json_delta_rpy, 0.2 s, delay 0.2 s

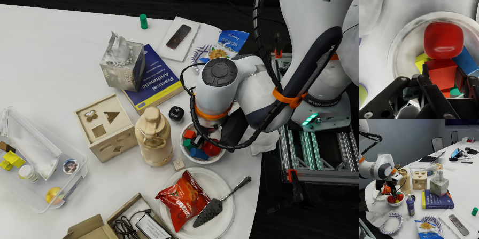R 339 144 75, 1 0 -100, 51 86 0, 39. Camera 398 478 848, 2 -45 -89, -100 -5 0

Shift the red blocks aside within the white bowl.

{"arm": {"position": {"x": -0.3, "y": -0.5, "z": 15.6}, "grip": 0.00}}
